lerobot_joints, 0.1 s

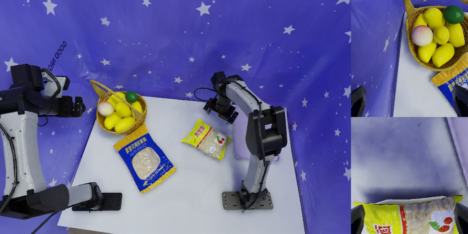R joints 14 112 90 -68 0 49, 354 -222 87, -2 -1 -100, -57 -82 1, 98. L joints 13 76 98 -83 5 12, 274 358 315, 48 2 -87, -1 -100 -3, 98. Camera -107 -30 900, 50 1 -87, -1 -100 -2
{"right_j1.pos": 13.9, "right_j2.pos": 112.3, "right_j3.pos": 89.6, "right_j4.pos": -68.4, "right_j5.pos": 0.1, "right_j6.pos": 49.0, "right_grip.pos": 100, "left_j1.pos": 12.7, "left_j2.pos": 76.1, "left_j3.pos": 98.0, "left_j4.pos": -83.2, "left_j5.pos": 5.0, "left_j6.pos": 12.4, "left_grip.pos": 100}

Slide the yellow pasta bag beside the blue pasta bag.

{"right_j1.pos": 13.9, "right_j2.pos": 112.4, "right_j3.pos": 89.4, "right_j4.pos": -68.0, "right_j5.pos": 0.0, "right_j6.pos": 49.1, "right_grip.pos": 100, "left_j1.pos": 12.7, "left_j2.pos": 76.1, "left_j3.pos": 98.0, "left_j4.pos": -83.2, "left_j5.pos": 5.0, "left_j6.pos": 12.4, "left_grip.pos": 100}
